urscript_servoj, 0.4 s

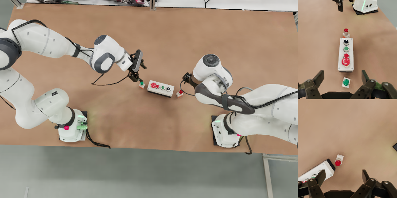R joints 35 -32 21 -163 16 133 87, 197 -253 188, 0 -1 -100, -70 -72 0, 87. L joints 39 27 -92 -147 -7 166 61, 268 43 203, -15 -58 -80, -98 22 3, 87. Camera -169 1 1180, 28 0 -96, 4 -100 1
servoj([0.6060, -0.5569, 0.3641, -2.8536, 0.2707, 2.3130, 1.5213]) # right
rq_move(2) # right
servoj([0.6780, 0.4731, -1.6141, -2.5651, -0.1283, 2.9013, 1.0729]) # left
rq_move(1) # left

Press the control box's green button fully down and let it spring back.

rq_move(1) # right
servoj([0.7194, 0.4356, -1.6537, -2.5889, -0.1259, 2.9014, 1.0807]) # left
